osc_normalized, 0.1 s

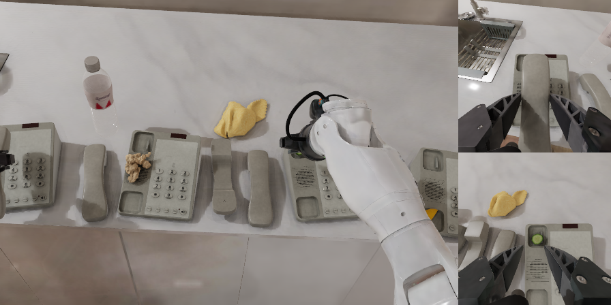R 657 -204 111, 55 6 -83, 7 -100 -2, 36. L 604 462 112, 65 6 -76, 11 -99 1, 44. Camera 24 16 862, 63 -5 -77, -3 -100 5

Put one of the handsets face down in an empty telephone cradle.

[0.000, 0.000, 0.000, 0.002, -0.001, 0.011, 0.06, 0.030, 0.035, -0.012, 0.025, 0.004, 0.015, 1.00]
